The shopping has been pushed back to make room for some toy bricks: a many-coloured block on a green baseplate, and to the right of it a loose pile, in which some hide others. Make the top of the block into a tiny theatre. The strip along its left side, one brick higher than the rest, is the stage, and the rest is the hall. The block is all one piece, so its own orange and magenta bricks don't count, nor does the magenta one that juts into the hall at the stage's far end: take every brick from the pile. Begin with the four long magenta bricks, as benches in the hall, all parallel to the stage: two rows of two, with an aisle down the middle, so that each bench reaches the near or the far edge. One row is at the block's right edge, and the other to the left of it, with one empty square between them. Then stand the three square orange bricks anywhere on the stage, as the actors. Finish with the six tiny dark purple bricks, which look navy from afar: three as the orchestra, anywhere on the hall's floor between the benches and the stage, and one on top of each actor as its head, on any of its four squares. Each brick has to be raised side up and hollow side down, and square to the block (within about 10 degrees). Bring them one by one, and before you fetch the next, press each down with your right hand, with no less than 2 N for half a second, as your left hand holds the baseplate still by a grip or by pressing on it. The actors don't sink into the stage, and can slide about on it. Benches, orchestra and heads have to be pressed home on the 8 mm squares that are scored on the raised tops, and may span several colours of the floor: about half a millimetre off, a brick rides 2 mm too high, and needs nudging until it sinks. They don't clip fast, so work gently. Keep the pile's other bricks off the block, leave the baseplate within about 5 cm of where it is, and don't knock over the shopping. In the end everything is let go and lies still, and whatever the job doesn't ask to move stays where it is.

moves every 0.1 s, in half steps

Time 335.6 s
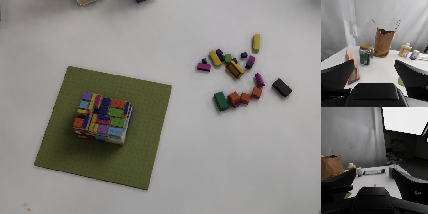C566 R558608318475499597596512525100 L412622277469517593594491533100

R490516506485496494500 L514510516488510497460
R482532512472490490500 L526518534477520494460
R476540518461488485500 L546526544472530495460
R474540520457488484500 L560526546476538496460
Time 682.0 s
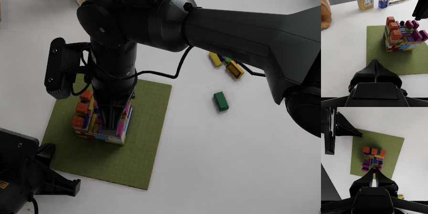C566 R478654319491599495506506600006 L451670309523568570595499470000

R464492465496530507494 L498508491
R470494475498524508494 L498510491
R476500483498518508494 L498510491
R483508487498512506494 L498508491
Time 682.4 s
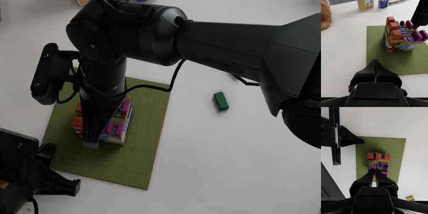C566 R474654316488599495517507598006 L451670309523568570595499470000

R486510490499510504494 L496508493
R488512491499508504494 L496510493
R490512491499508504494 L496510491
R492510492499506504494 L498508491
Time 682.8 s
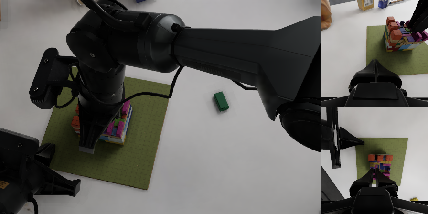C566 R473656314487599496521507598006 L451670309523568570595499470000

R490506491 L498508491
R490504491 L498510491
R491504489 L498510491
R494504492 L498510491
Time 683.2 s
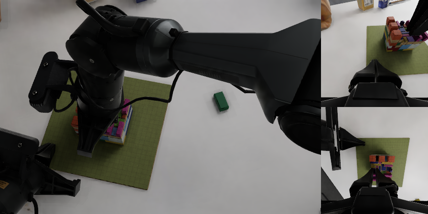C566 R472657314486599496521507597006 L451670309523568570595499470000

R495502495 L498508491
R495500496 L498508491
R495498496 L496510491
R495498496 L496510493
R495498496 L496508493
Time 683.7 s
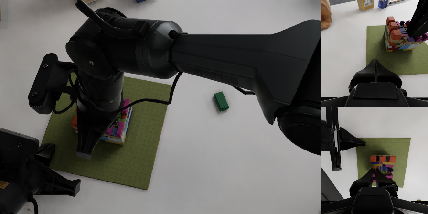C566 R472658313486599496522507597006 L451670309523568570595499470000

L498510491
L498510491
L498510491
L498508491
L498508491
L498510491
L498510491
R498504499 L498508491
R496508499 L496508493
R496512499 L496510493
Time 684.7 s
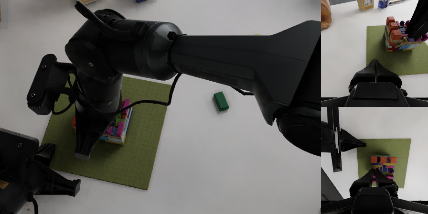C566 R471658313485599496522507597006 L451670309523568570595499470000

R497516497 L496510491
R499512498 L498508491
R501508498 L498510491
R502504499 L498510491
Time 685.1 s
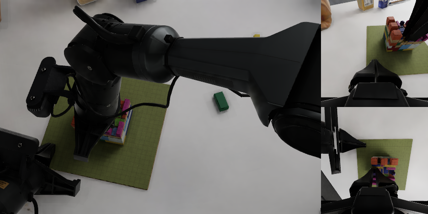C566 R470660313485599496522507597006 L451670309523568570595499470000

R502504499 L498508491
L498508491
L498510491
L498510491
L498508491
L498508491
L498510491
L496510493
L496508493
L496510491
L498510491
L498508491
L498508491
R498502499 L498510491
L498510491
R496502499 L498510491
R497502497 L498508491
R495502495 L498508491
R495502495 L498510491
R496502493 L496510491
R494502492 L496508491
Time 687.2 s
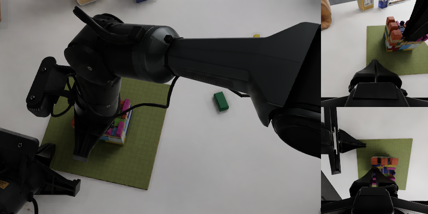C566 R470660312485599496523507597006 L451670309523568570595499470000

R493502494 L496510491
R493502494 L498510491
R495502495 L498508491
R497500497 L498510491
R497500497 L496510493
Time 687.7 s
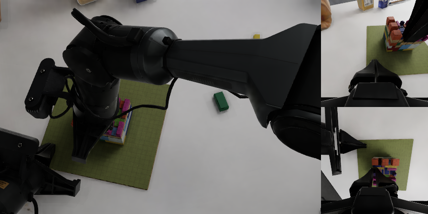C566 R470660312485599496523507597006 L451670309523568570595499470000

R497500497 L496508491
R497500497 L498508491
R497500497 L498510491
L498510491
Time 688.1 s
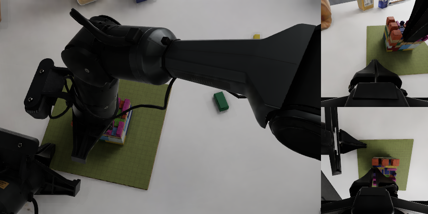C566 R470660312485599496522507597006 L451670309523568570595499470000

L496508493
L496508493
L498510491
L498510491
L498508491
R500500500 L498510491
R501498504 L498510491
R501498504 L496508493
L496508493
L498510491
L498508491
R501498502499500502514 L498508491
R501498502499500502514 L496510491
R501498502499500502511 L498510491
R504496509 L498508491
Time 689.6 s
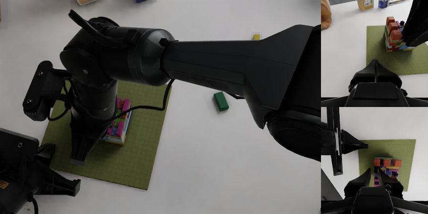C566 R469660311485599495522508597019 L451670309523568570595499470000

R504496509 L498508491
R504498509 L496510493
R502498507 L496510493
R503490505 L498508491
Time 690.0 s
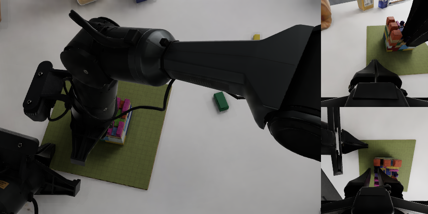C566 R469660311485599495522508597019 L451670309523568570595499470000

R501484504 L498508491
R501478502 L498510491
R503472503 L498510491
R501474502 L498508491
R501476504 L496508491
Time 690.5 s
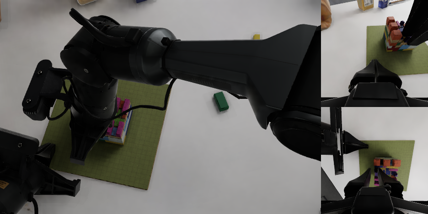C566 R469659311485599495521508597019 L451670309523568570595499470000

R501480504 L496510493
R501480504 L496510493
R501482504 L498508491
R501482504 L498508491
